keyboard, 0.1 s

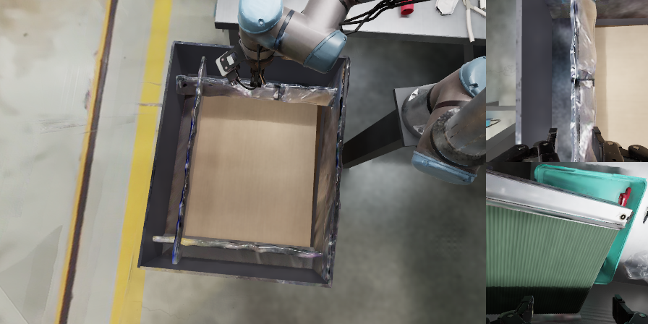R 968 380 672, -6 87 48, -99 0 -11, 88. L 28 773 362, 2 99 10, -10 10 -99, 41. Camera 793, -1 99 15, 100 1 0

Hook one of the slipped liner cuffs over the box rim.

L> x1
